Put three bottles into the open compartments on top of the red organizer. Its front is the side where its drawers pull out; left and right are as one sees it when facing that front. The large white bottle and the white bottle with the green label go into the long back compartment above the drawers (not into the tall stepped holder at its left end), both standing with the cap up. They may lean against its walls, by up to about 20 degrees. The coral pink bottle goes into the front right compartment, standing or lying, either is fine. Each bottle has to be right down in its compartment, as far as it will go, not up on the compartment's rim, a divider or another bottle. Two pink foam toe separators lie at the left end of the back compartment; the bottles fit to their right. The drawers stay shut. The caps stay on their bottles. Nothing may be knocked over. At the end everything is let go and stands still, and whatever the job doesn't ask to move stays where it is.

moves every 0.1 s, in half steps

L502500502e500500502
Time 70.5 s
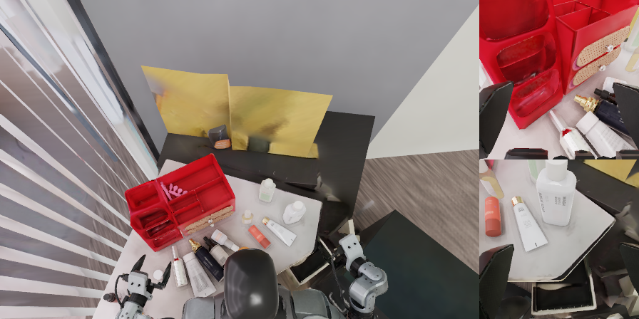C562 R578732298460559571588501548082e585728234 L441734285526527593596496474082e463743223

L503498509502502498500e499502504
L507498517507504497500e499504508
L511496528509508495500e498506514
L520490538513510496500e495508519
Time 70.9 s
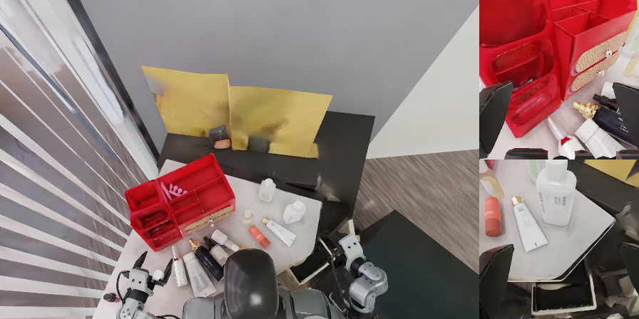C562 R578732298460559571588501548082e585728234 L441734287528524593596495472082e462744225

L527488547517514495500e494508523
L531484554519516493500e495510528
L538480561522518490500e492510533
L546474566524520488500e492510537
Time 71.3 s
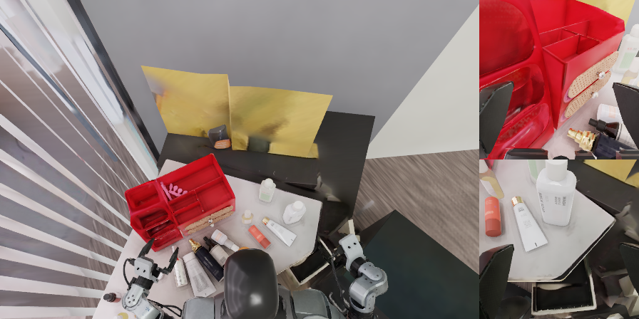C562 R578732298460559571588501548082e585728234 L447732298537511592593494463082e461746231

L555468572527522486500e493510541
L562462575527522486500e492508545
L571456575527524484500e494508550
L577450572527526482500e493506554
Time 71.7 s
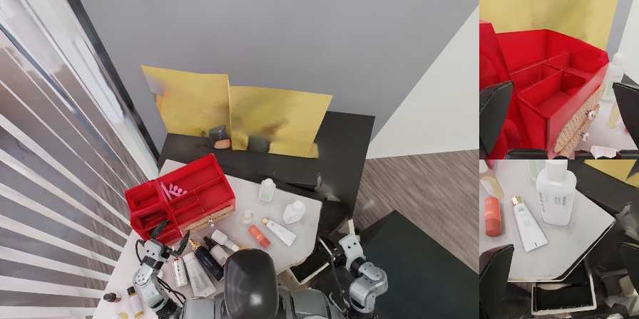C562 R578732298460559571588501548082e585728234 L457725311548493587587493451082e461748239

L586444569526526480500e495504556
L592440566524526478500e496500558
L599436561522528477500e498498560
L606436554520528477500e498494562
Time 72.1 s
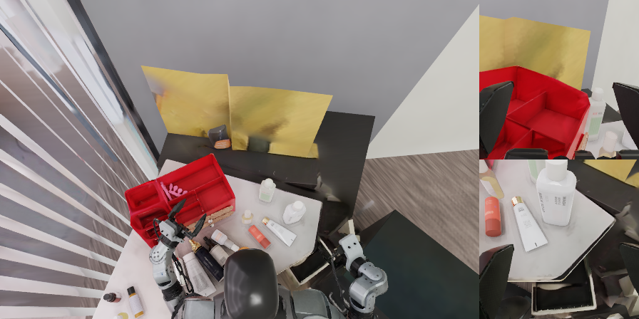C562 R578732298460559571588501548082e585728234 L472715323558474577578490438082e460748249

L612436547516530476500e500490563
L617438540512530478500e502488563
L618440532508530479500e501484565
L620448524503528482500e504480563
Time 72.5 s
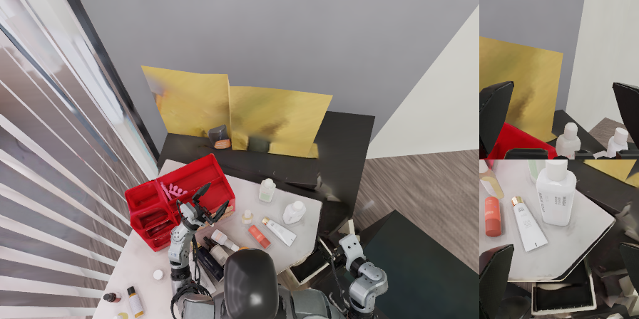C562 R578732298460559571588501548082e585728234 L492705330566462565565485425082e460746261

L621456518498526486500e504476561
L622464512494524489500e506472562
L620474508489522494500e506468560
L617486503486520498500e507466556
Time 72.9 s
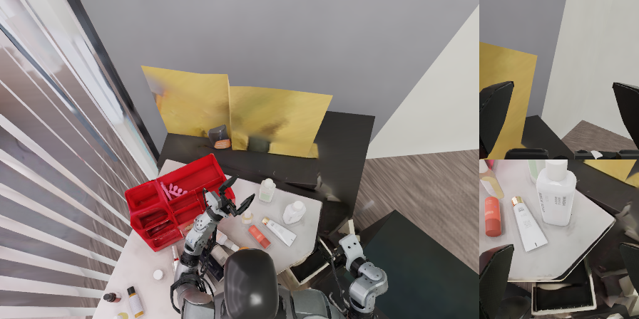C562 R578732298460559571588501548082e585728234 L513700333572461557554479418082e461741271

L611500502483516503500e507464554
L603514501480512509500e508462550
L595524502480508513500e508460546
L583534502481502517500e509460542
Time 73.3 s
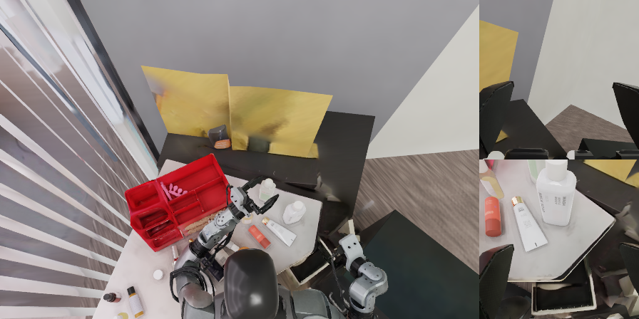C562 R578732298460559571588501548082e585728234 L531704334578474557550473418082e462735279

L570542506483498519500e508458540
L555550509482494523500e508458536
L540554515484488526500e507456534
L527556519487484528500e507458530
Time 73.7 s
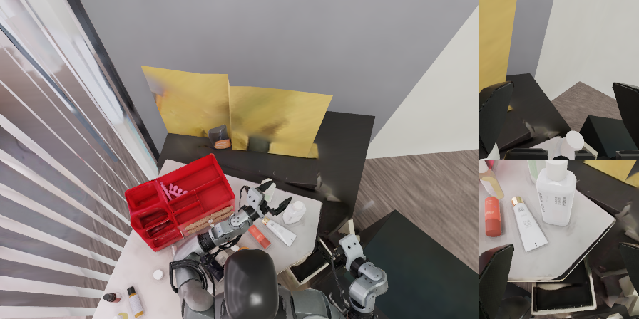C562 R578732298460559571588501548082e585728234 L541715335578493562558473423082e464728285

L512554522489480529500e508458528
L500552526491478527500e506460523
L487546530495476528500e505460521
L478540535498474526500e505462519
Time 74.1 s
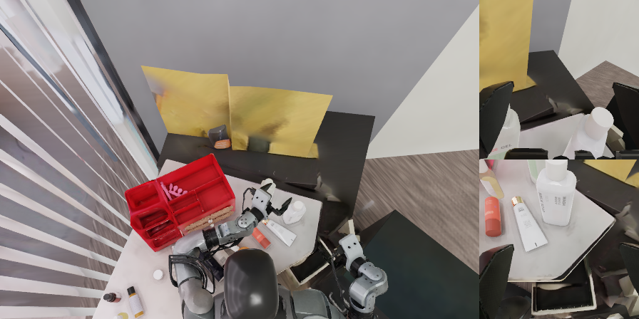C562 R578732298460559571588501548082e585728234 L541726339570512571571481433082e465721289

L472532536500474524500e506462515
L465522537503474521500e504466513
L463514536503476519500e504468511
L464506533505478517500e503472509
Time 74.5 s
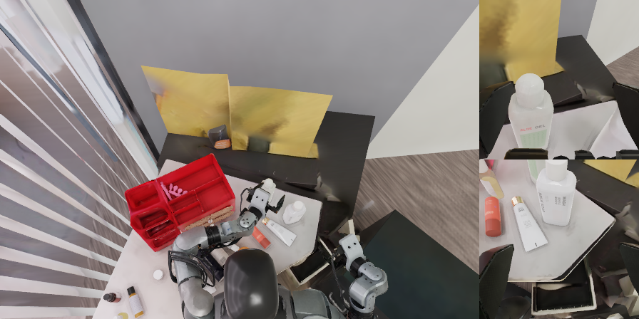C562 R578732298460559571588501548082e585728234 L535734344557522579582492443082e465717291

L466498531506480513500e503474509
L471492528507482509500e503476507
L478486523507486507500e503480507
L487480518506492503500e501486504
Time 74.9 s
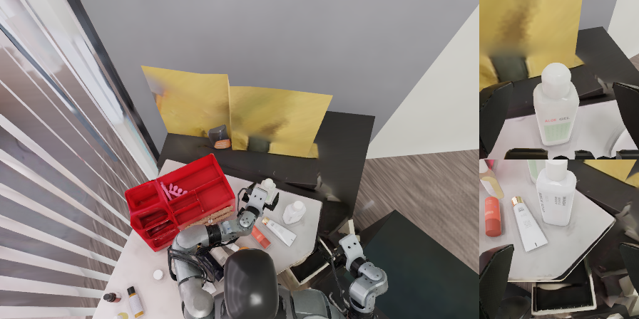C562 R578732298460559571588501548082e585728234 L531737346548526584587499451082e466714292

L494476513506496499500e502490502
L498472512507496497500
L500472512507498497500
L500470512507498497500
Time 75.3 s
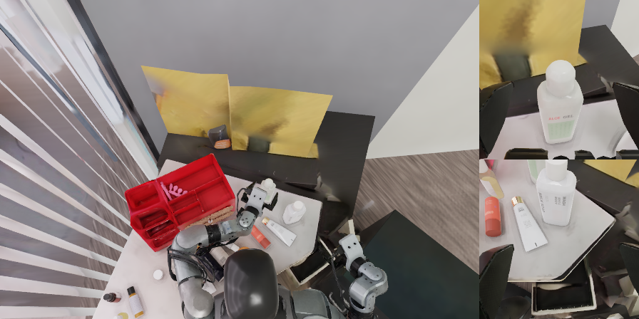C562 R578732298460559571588501548082e585728234 L530737347547527584588499452082e465714292

L502470511507498497500
L503478509505498497500
L501484506
L502490502
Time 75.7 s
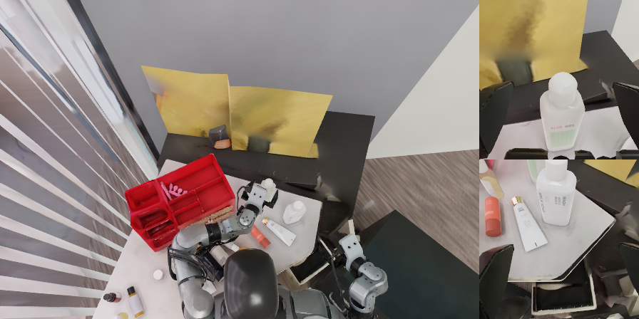C562 R578732298460559571588501548082e585728234 L530735348546524585588500452082e466713292

L502494500
hold
hold
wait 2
L505510507502502500476
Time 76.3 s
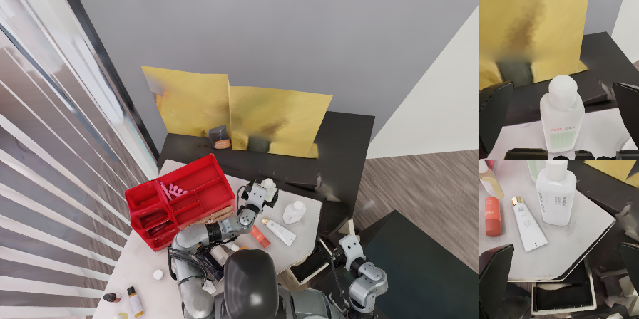C562 R578732298460559571588501548082e585728234 L530734348546524585588499452077e466713292

L508518512502502500476
L509526518500500500487
L507532519
L504524515
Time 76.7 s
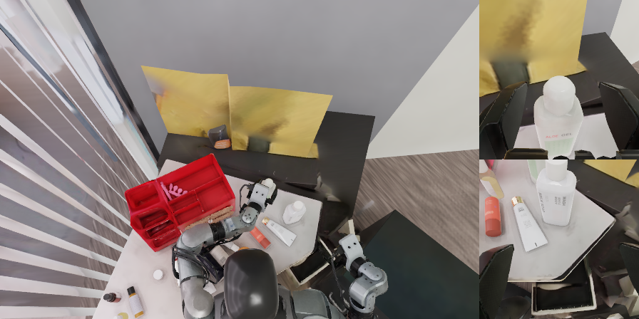C562 R578732298460559571588501548082e585728234 L532737351547524585588498452059e469715293

L502524514
L506528515
L507532517
L505532521
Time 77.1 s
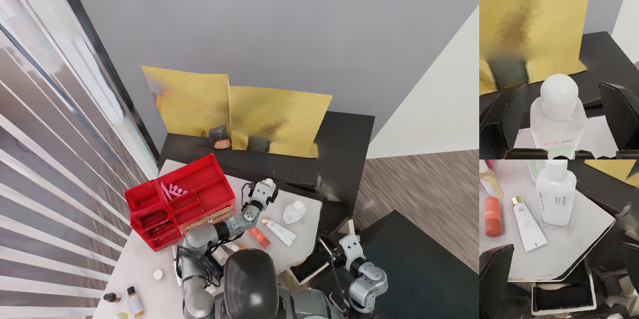C562 R578732298460559571588501548082e585728234 L534741354547523585588497452059e473717293

L503526517
L502522512
L501520508
L500516502502502502460
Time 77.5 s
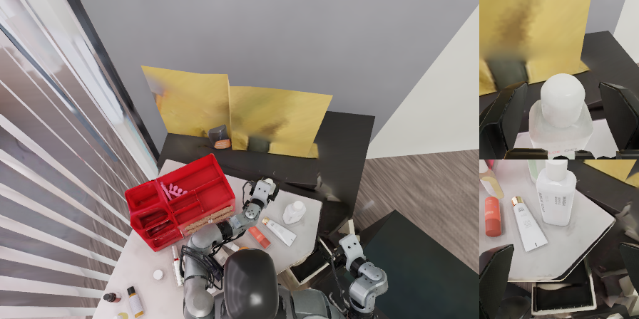C562 R578732298460559571588501548082e585728234 L535743356546523586588497453052e476719292

L498512500501502504460
L498510498501502504460
L498510498501502504470
L498510498501502504470
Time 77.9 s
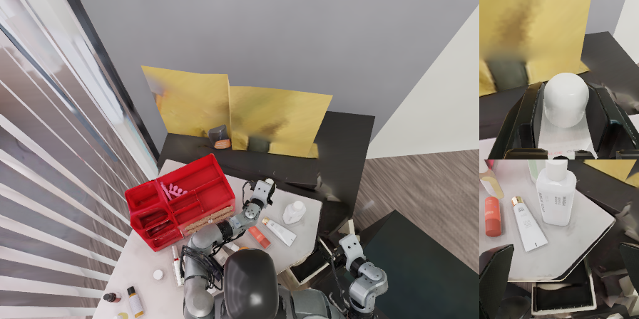C562 R578732298460559571588501548082e585728234 L535743356547522586588498453030e476719292

L498510498499502504470
L498498498
L498486498
L499454496
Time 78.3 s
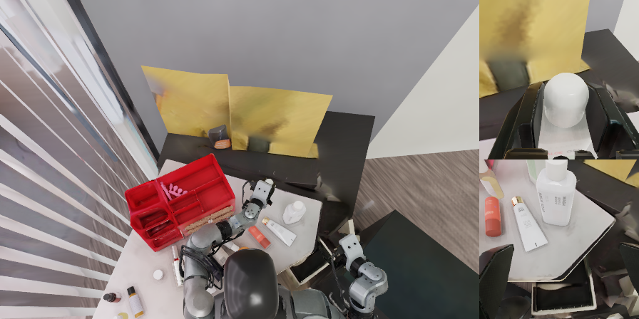C562 R578732298460559571588501548082e585728234 L535743356547523585588500452030e475718292

L500422498
L493388495501514496490
L482378489499528496490
L476372484499538496490
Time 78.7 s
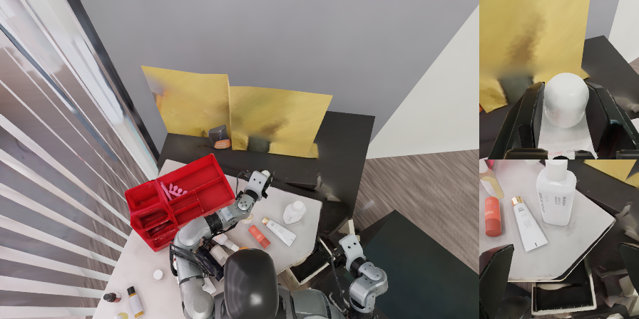C562 R578732298460559571588501548082e585728234 L529725357553524582584502445030e467706293

L486372475497542495490
L484372477497542495490
L477372480497540495490e475444482
L474372484497540495490e490448484
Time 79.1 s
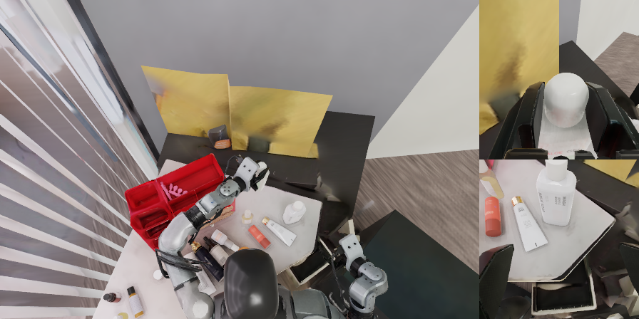C562 R578732298460559571588501548082e585728234 L526704353572526565567500426030e460694291

L465366488501538496490
L469386493503530496490
L470416497501520496490
L484456499499510496490
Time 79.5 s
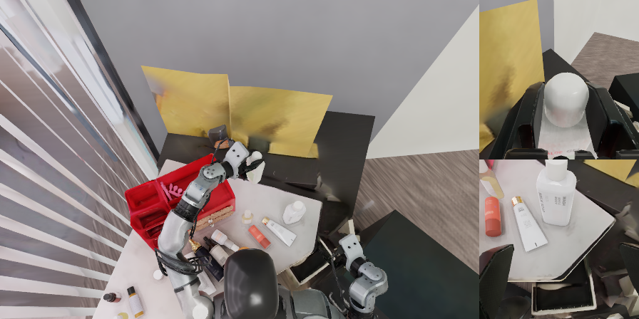C562 R578732298460559571588501548082e585728234 L521687352582524552554499416030e462686289

L492478501
L498490500
L503488496
L500488498
L500488498
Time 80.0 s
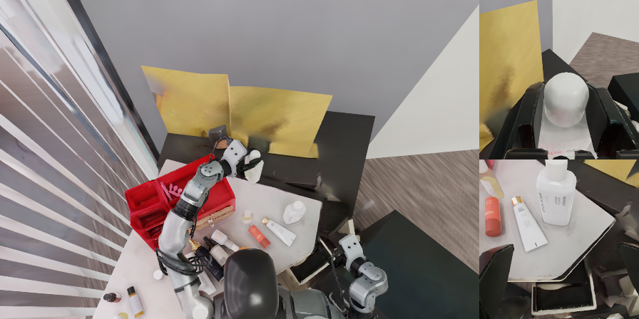C562 R578732298460559571588501548082e585728234 L520686352582524551553499415030e463685289

L500488498
L500492498
L500494500
L500494500
L500496500
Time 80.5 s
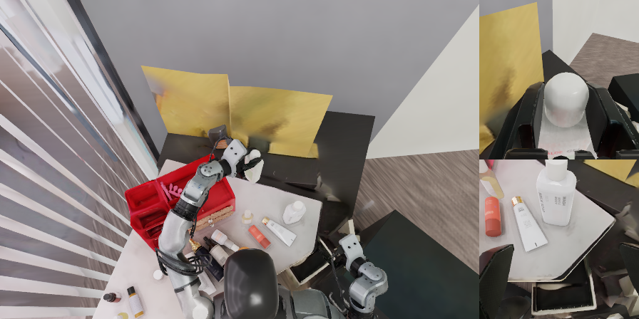C562 R578732298460559571588501548082e585728234 L520685352582524551553499415030e463685289

hold
hold
hold
hold
L446492517502490500490e485500493
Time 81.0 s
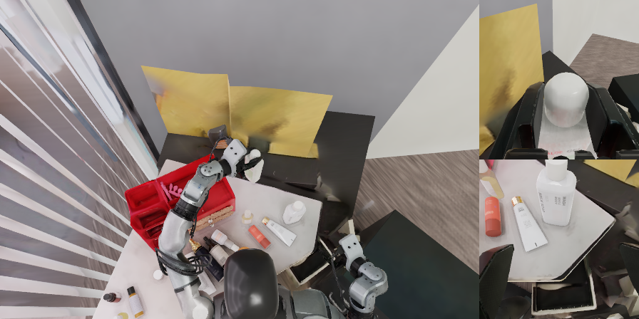C562 R578732298460559571588501548082e585728234 L520685352583523551553499415030e462685288

L321484549502464498490e451504478
L207488556500440498490e426508459
L277502536496452499490e446508469
L347514507494468501490e467506478
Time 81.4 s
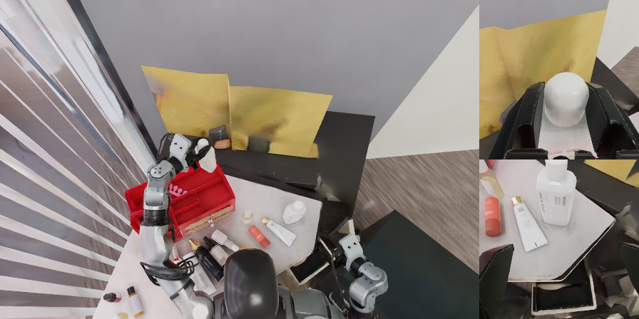C562 R578732298460559571588501548082e585728234 L480681360566520573575499433030e452685283

L442514496494490501490e489504492
L461514502495492503490
L491514503495498503490
L500514502
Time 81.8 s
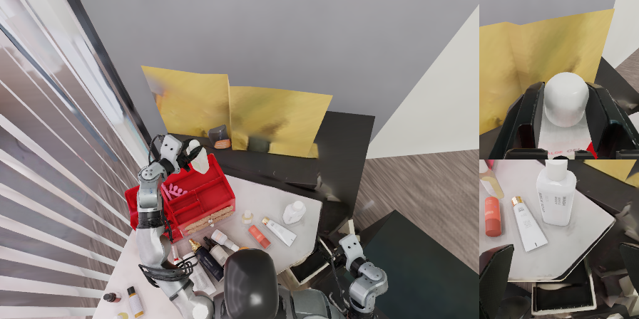C562 R578732298460559571588501548082e585728234 L474681359563520575577498436030e451686282

L502512502
L502512500
L502512502
L502510500
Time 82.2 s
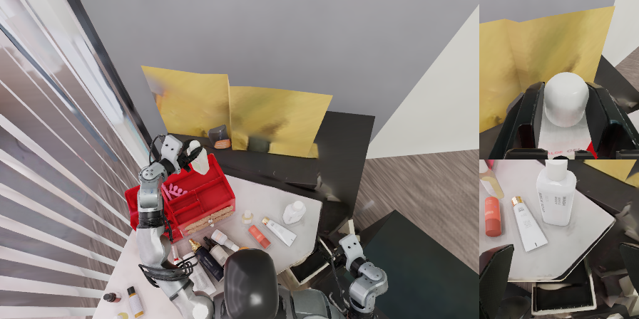C562 R578732298460559571588501548082e585728234 L474682359563521575577498436030e451686282

L500504502
hold
hold
hold
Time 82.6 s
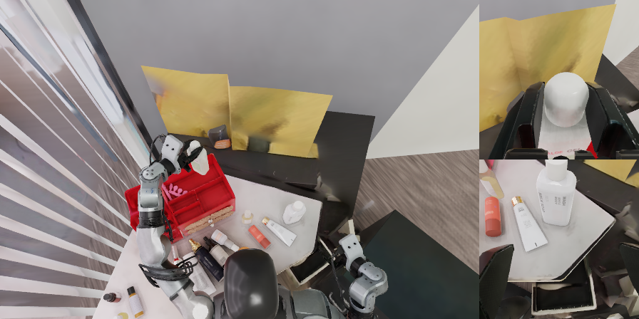C562 R578732298460559571588501548082e585728234 L474683360562522575577498436030e451686282

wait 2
L494508497
L487520496
L485526495
L487520496
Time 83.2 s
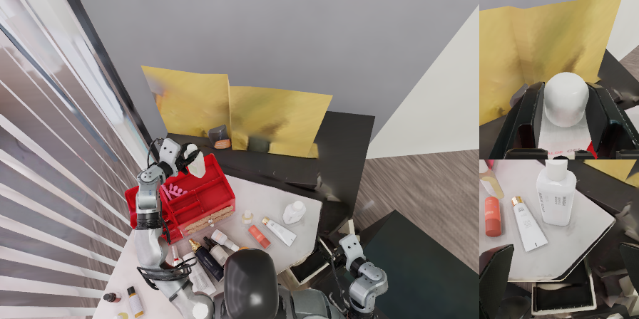C562 R578732298460559571588501548082e585728234 L471687359561524575578498437030e449688281

L489516494503504496490
L493512495
L493512495
L491514494
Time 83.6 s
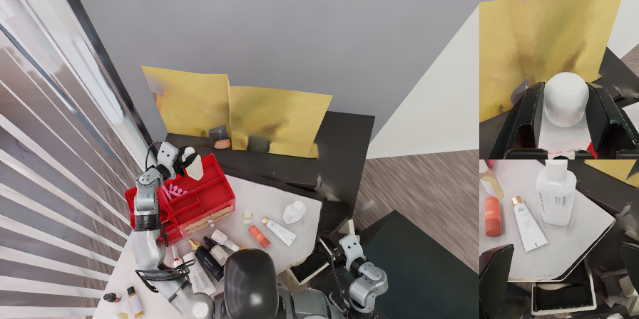C562 R578732298460559571588501548082e585728234 L469692359561525575578498437030e447690280

L487518494
L487516494505502497490
L487516494505502497490
L491510494505502497490
